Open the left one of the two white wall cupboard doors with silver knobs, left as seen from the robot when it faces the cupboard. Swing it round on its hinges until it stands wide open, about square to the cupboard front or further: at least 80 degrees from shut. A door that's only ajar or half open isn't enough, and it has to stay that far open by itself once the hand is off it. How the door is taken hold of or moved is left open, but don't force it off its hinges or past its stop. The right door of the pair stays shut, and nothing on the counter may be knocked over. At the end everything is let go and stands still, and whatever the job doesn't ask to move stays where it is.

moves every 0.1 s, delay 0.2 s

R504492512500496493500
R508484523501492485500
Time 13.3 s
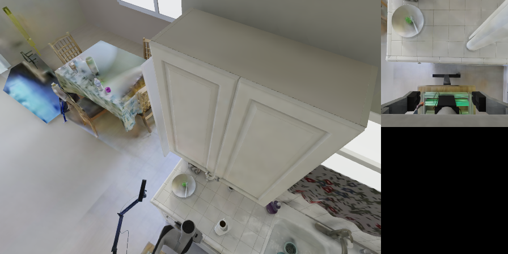C557 R495886291498600500586502449079e439799192

R511478534501489479500
R512475539500488476500
R513476541500488475500
R515476541500488475500
R517477541500488475500
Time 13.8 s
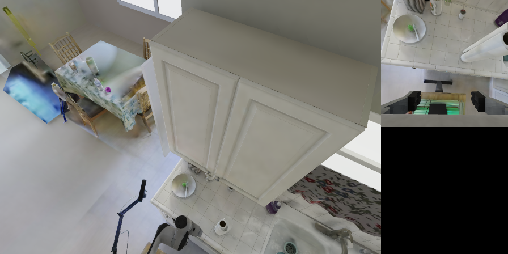C557 R497878300517598503590485459078e438799194

R517477541500489475500
R517477542500489475500
R516477543500489475500
R515477543500489476500
R515476543501488476500
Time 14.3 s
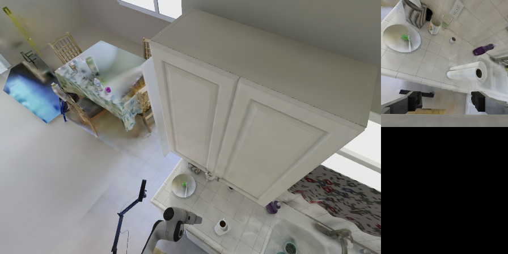C557 R502868314547588509586456474078e436797201

R515476543501488476500
R515476543501488476500
R515476544501488476500
R515476544502488477500
R514476545502488477500
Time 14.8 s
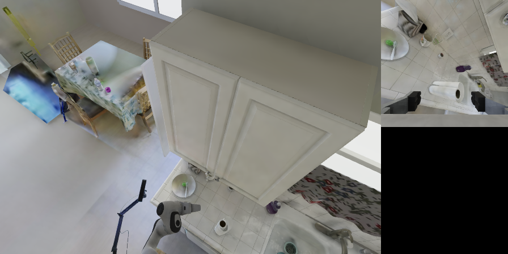C557 R507858329571568520571430487078e435796209

R514476545502488477500
R514476545502487477500
R513476545502487478500
R513476545502487478500
R513475546502487478500
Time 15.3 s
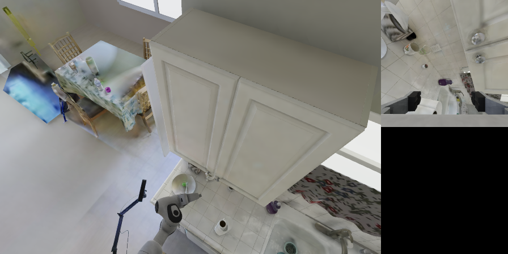C557 R512847343584542533546411497078e436795219

R513475546502487478500
R514475546502487478500
R514475546503487478500
R514474546503487477500
R510483535503491485500
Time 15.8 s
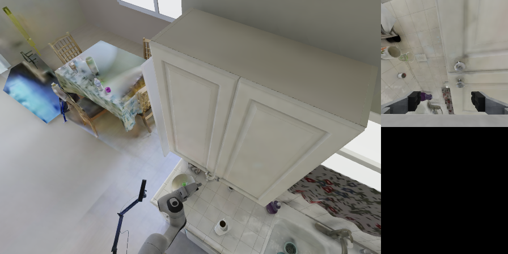C557 R515837358586515549517401502078e442794227

R507491523502495492500
R504497513502498497500
R502498507
R501499504
R501499503
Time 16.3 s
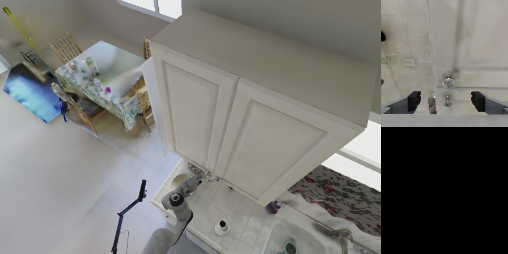C557 R518832367582502557501400502078e449794232

R501500502
R502501502
R502501501
hold
hold
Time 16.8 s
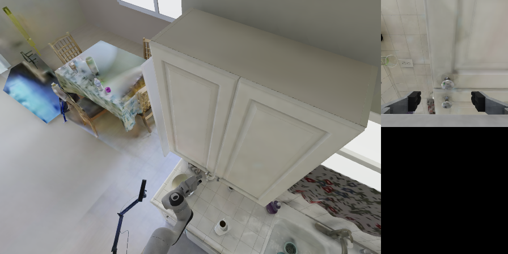C557 R518832368582500557500400500078e450794233

hold
hold
R509498505500500500469
R516497509500500500469
R522497512500500500482
R519499511
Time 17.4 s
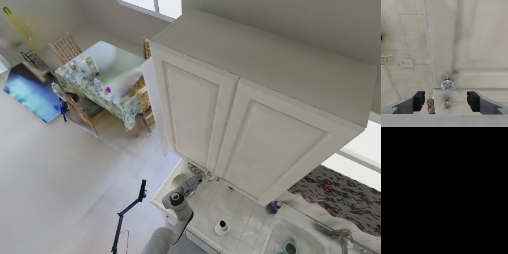C557 R519831368582499557500400500054e451794234

R517501511499500501505
R514501511
R512500510
R512500509
R511500508
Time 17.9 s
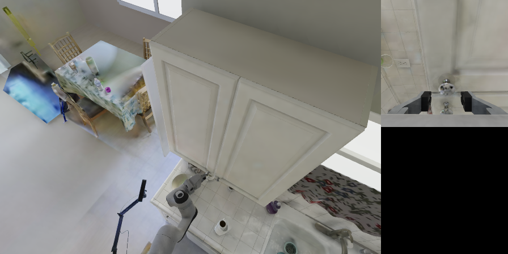C557 R525831372582499557500400498045e457794237

R511500507
R511500507
R510500506497500499500
R507500504497500499500
R505501503497501499500
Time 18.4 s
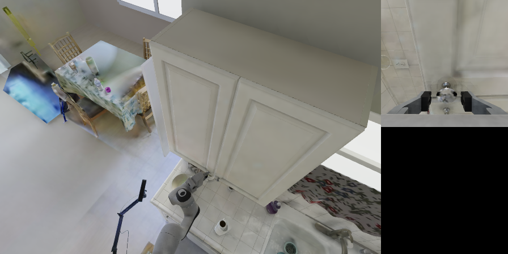C557 R529831374582499557501400497045e460795239

R503501502497501499500
R502500501496500498500
R501500501496500498500
R500500501496500498500
R501500501497500499495
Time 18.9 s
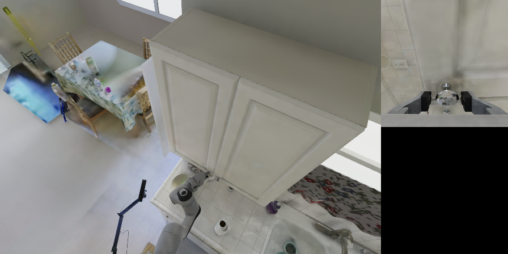C557 R530831375582499557501400497045e462795240

R501500501498500500495
R501500501499500500495
R500500501500500501495
R499500501500500501495
R499500500500500501495
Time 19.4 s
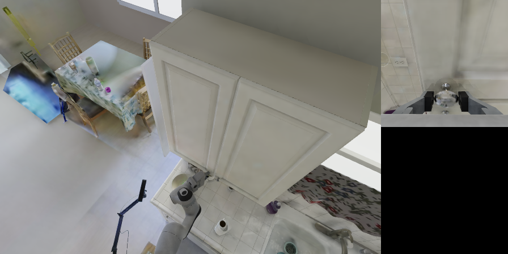C557 R531830375582499557499400500036e462795240

R499500500500500501495
R499500500500500501495
R491499490500501501494
R482499479500503501504
R472499469500505501500
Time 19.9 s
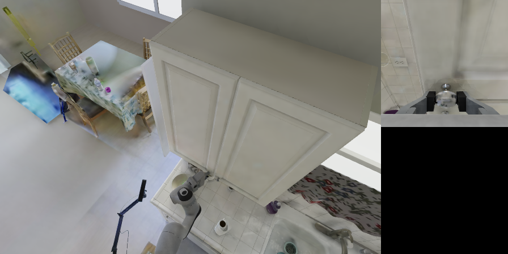C557 R531830375582499557499400500031e462795239

R462499459500506501500
R456499454500506500500
R449499452501506500500
R445499453501506500500
R443499455501506500500
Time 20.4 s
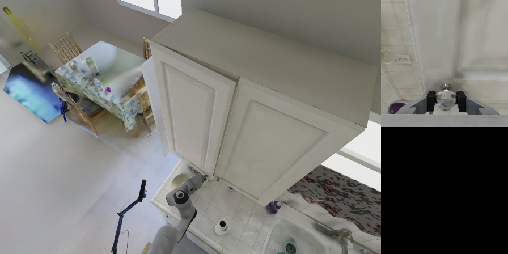C557 R525830368585501552500400501031e454794235

R450499464501504500500
R449498468501503499500
R447498471501503499500
R444498471501504499500
R450498477
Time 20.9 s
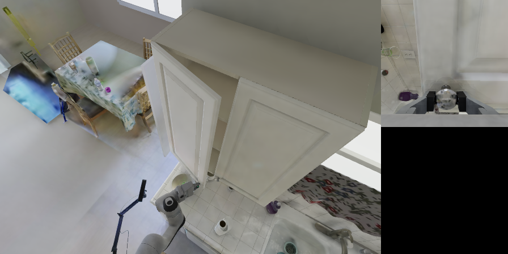C557 R512830355589501545501400501031e439794225

R447498479501502499500
R444498481501502499500
R440498481501503499500
R447498485
R445498488501501499500
